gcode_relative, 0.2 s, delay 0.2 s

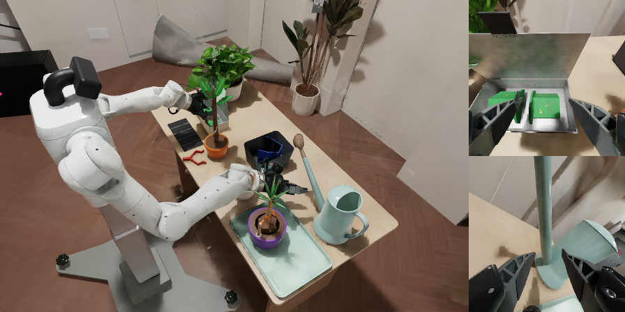R 634 -332 116, 85 -48 -23, -23 -72 66, 44. L 526 269 88, 72 -1 -70, -2 -100 0, 78. Camera 83 -829 1082, 31 59 -74, 89 -46 0

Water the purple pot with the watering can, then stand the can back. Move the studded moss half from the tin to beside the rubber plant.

T1 G91 G1 X3.0 Y-0.9 Z-0.7 A-0.4 B0.2 C0.2 S44.4
T2 G91 G1 X0.2 Y0.8 Z0.4 A0.4 B0.0 C-0.1 S78.4
